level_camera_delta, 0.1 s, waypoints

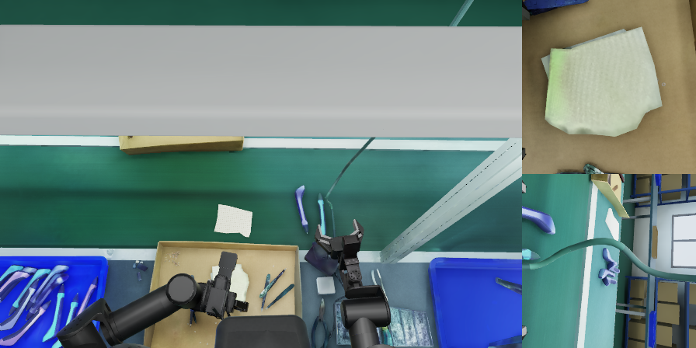R 231 1231 394, -13 27 95, 99 -2 14, 107. L -117 1288 146, 0 100 1, 98 0 -19, 107. Camera 1356, 0 91 41, 100 0 0

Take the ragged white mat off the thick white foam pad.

L510515493499500500500
